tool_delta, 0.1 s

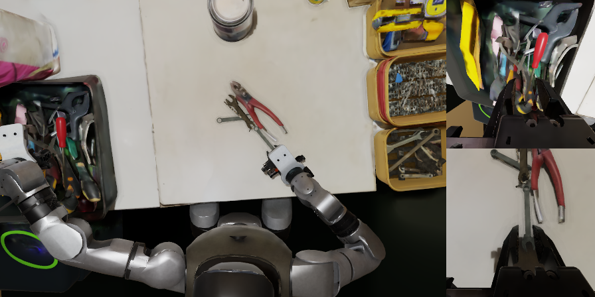R 83 863 -88, -43 76 49, 78 3 63, 21. L -481 704 -80, -23 96 15, 96 20 18, 32. Camera 874, -6 99 -9, 100 6 0

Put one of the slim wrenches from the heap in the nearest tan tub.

R494502504499497499496 L500500500500500500501
